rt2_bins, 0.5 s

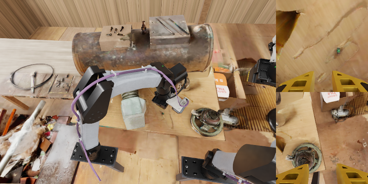R 254 -350 297, 43 -10 -90, -20 -98 1, 29. L 255 -60 80, 7 -15 -99, -86 50 -14, 17. Camera -90 -20 694, 54 14 -83, 14 -99 -7

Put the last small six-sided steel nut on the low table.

0 128 128 128 128 128 128 176 127 128 120 129 128 126 211
